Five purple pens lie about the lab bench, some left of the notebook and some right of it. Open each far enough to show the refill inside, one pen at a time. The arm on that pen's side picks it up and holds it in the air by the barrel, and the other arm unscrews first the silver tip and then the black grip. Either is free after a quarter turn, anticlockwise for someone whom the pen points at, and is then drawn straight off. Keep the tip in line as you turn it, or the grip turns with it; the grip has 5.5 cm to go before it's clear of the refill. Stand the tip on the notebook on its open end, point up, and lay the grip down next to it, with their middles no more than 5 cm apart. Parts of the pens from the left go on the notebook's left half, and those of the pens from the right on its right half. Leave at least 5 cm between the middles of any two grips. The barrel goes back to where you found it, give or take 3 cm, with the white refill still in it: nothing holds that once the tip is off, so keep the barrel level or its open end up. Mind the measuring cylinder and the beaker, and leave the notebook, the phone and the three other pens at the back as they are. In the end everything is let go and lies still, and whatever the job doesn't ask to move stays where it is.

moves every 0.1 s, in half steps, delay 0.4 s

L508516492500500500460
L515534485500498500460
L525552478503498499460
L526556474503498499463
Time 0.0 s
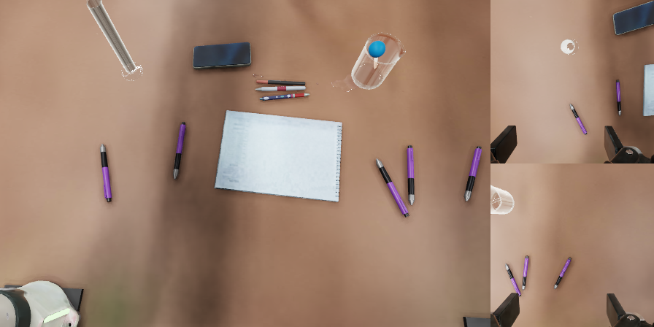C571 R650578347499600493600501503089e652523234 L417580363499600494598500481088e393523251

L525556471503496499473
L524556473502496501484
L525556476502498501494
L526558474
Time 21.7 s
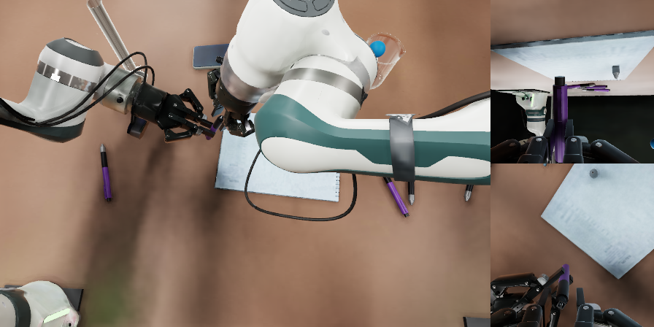C571 R487646324471595508550523416029e605553259 L483662326591531471530500595014e386544286

R502500501502500501485
R502500501500500500487
R502500501500500500487
R502500501513458495487
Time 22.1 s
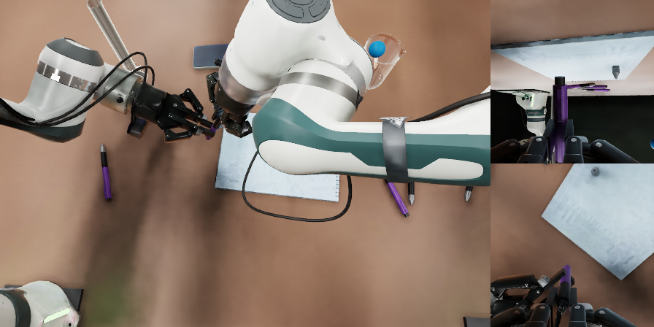C571 R486648325471595509549523416015e605554259 L483662326591531471530500595014e386544286

R500500500527416492490
R500500500528404490490
R499502502527404492490
R499502502528404490490
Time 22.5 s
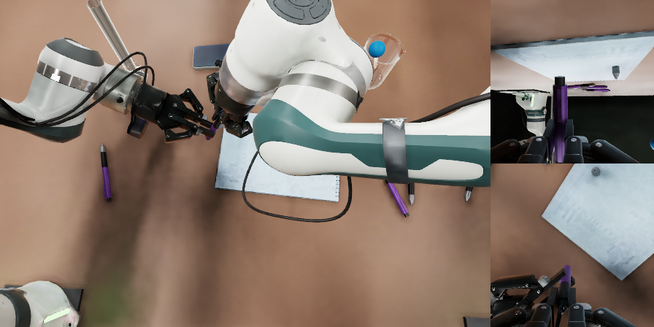C571 R486648325471595510555525420014e605554259 L483662326591531471530500595014e386544286

R499502502528404490490
R500502500530404491490
R500502500528404490490
R500502500527404492490
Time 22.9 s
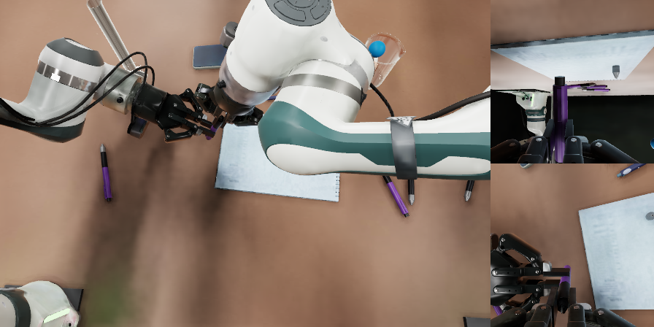C571 R486647325471595510593531481014e607555262 L483662326591531471530500595014e386544286

R500502500528404490490
R504488500515446495490
R508474497503488499490
R515452495
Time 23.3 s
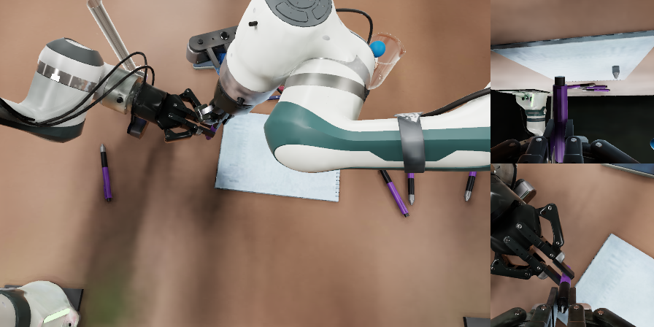C571 R486648325471595510581519555014e609556266 L483662326591531471530500595014e386544286

R519440491 L499504497
R524432490
R524430490
R516456494
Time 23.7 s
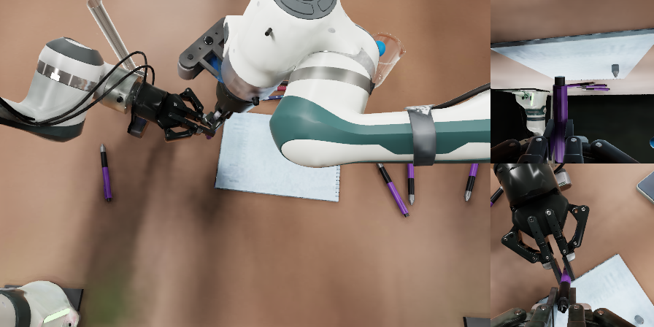C571 R487644325470595510560511579014e612556267 L483662326591531471530500595014e386544286

R507488494
R497510497
R496504500
R499496502
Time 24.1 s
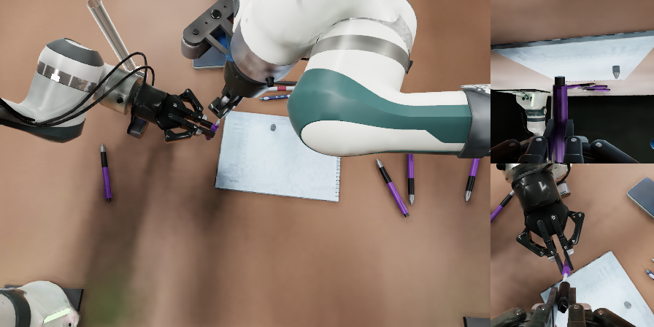C571 R491631324470595510560510579014e616549264 L483662326591531471530500595014e386544286

hold
hold
hold
R514508508502508496490 L490502502507502503490
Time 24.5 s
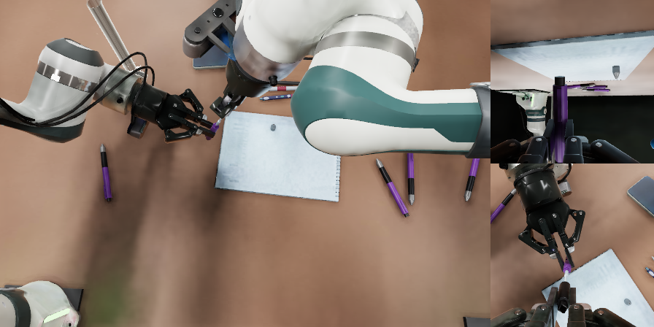C571 R491631323470595510560511579014e617548263 L483662326591531471530500595014e386544286

R528516516504514495490 L481506503515504506490
R538526523509524493490 L475504503523508512490
R537528520514532493490 L474504500528510516490
R533536518516534492490 L476506501531512519490
R525538517516534494490 L477508499531512519490
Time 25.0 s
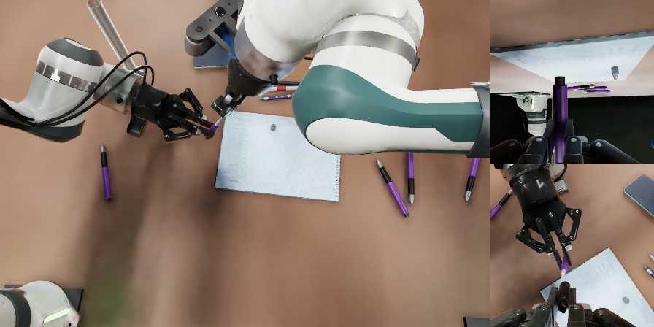C571 R493631324472595511563510577014e617547263 L482663326590533472531497595014e386543285

R522546520517534496490 L474508500529514519490
R518546519519534497490 L473506502527516518490
R516548513520534500490 L475506503527516518490
R513548514520532500490 L475508503527516518490
